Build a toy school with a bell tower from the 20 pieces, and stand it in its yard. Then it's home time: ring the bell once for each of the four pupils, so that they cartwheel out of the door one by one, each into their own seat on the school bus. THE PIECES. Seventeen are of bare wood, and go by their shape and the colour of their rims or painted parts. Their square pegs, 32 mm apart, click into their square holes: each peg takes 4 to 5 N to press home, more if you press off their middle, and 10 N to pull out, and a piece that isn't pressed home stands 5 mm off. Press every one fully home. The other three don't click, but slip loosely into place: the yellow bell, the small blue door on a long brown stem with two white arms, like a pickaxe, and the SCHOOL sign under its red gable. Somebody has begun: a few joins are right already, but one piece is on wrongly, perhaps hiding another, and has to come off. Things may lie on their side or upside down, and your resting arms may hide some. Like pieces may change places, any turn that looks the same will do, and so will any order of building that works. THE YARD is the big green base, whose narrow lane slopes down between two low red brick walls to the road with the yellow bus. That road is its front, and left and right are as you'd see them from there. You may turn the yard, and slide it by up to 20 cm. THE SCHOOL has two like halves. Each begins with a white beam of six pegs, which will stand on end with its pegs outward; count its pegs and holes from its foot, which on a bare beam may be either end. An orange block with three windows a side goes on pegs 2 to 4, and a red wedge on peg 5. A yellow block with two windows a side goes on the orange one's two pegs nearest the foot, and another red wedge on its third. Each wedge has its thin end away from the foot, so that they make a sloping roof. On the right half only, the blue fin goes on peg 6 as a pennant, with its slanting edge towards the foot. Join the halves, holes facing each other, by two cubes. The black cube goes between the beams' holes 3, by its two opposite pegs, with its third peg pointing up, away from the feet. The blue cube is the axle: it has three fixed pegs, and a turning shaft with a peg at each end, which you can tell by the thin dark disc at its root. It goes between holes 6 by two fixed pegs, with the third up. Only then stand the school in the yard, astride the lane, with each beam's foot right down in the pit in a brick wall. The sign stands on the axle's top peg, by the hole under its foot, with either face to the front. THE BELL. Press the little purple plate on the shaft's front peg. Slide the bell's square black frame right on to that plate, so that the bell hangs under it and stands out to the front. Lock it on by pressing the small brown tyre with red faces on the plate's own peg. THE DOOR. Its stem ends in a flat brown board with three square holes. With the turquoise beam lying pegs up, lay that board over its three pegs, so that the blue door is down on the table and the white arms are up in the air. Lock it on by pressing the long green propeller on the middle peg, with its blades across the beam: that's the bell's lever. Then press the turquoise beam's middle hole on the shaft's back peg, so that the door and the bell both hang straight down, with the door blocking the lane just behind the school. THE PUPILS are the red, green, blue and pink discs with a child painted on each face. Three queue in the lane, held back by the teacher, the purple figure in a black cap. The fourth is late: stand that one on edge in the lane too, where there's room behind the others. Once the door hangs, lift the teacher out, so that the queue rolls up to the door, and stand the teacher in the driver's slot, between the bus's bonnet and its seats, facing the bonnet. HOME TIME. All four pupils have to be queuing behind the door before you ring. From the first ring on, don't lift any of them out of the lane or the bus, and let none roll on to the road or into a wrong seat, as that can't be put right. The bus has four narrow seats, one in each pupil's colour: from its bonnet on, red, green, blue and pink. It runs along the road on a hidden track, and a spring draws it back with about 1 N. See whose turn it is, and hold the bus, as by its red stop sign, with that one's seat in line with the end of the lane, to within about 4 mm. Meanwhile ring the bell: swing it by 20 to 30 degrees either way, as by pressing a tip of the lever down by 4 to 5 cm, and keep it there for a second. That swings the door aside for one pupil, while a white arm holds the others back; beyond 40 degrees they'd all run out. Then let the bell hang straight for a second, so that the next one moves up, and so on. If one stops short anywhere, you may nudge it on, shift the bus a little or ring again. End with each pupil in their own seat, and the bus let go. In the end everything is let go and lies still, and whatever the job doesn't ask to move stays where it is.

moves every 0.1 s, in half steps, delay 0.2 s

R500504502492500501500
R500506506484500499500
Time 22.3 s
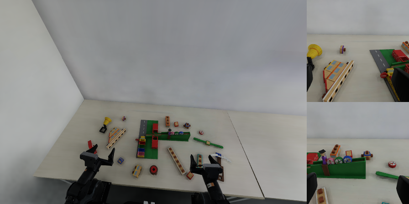C546 R574676318498525597600507500100 L439674328520520596598498479100

R499512512472500500488
R499514516464500499488
R500516522458500497478
R500518526456500497483
R495504542454498499476
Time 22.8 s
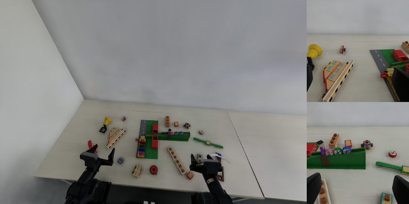C546 R574679320498546589600508498077 L439674328520520596598498479100

R492492555454498499483
R489478569460498499486
R485474575466498500493
R485474575472498500500
R483478575476498500500
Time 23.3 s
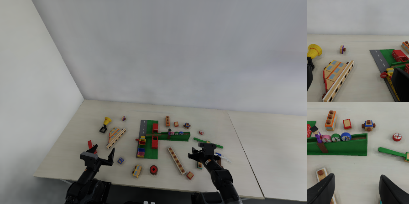C546 R572677331497568573600508497052 L439674328520520596598498479100

R481482578478496500500
R480486580478498500500
R478490580480498499500
R476494580480498499500
R478496580482498499500
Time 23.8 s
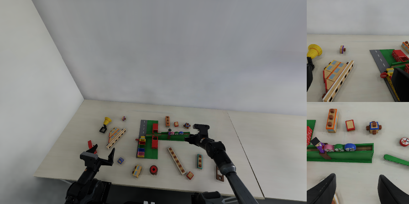C546 R568673348496579561600508497052 L439674328520520596598498479100

R476504580482498497500
R474508580484498497500
R472512580484500499500
R471516578486500497500
R469522576486500497500
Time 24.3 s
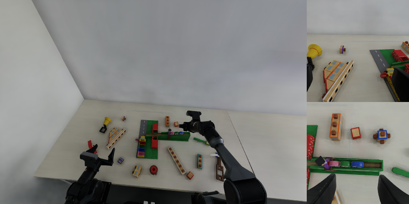C546 R563673366495586551600508497052 L439674328520520596598498479100

R467526575486498497500
R467532571486500497500
R467538569486500497500
R467540567486500497500
R466548563486500495500
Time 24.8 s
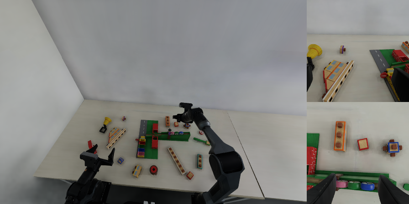C546 R556678382496590543600507496052 L439674328520520596598498479100

R468554556486500495500
R468556552488500495500
R467562548488500495500
R467564544488500495500
R467568542488502495500
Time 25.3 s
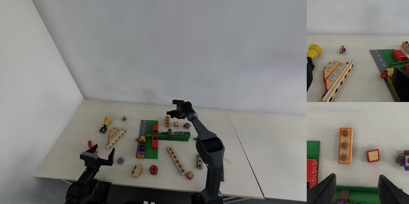C546 R549689395497594535600505495052 L439674328520520596598498479100

R472568534490502495500
R478562526490502495500
R481554517492500495500
R485544513494500496500
R491530509
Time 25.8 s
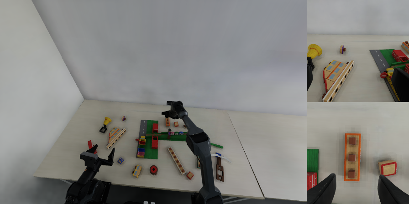C546 R543703402499596528600503494052 L439674328520520596598498479100

R495524508
R498522506
R498520506
R498518506498500496500
R499516508
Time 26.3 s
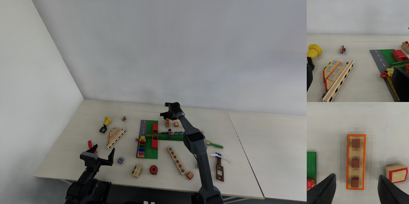C546 R541709403500597525600502494052 L439674328520520596598498479100

R499516508
R500518504
R500512502
R500506502
hold
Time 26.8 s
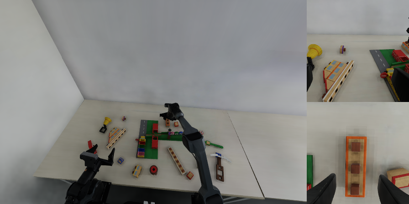C546 R541713405500597525600501494052 L439674328520520596598498479100

hold
hold
hold
hold
hold
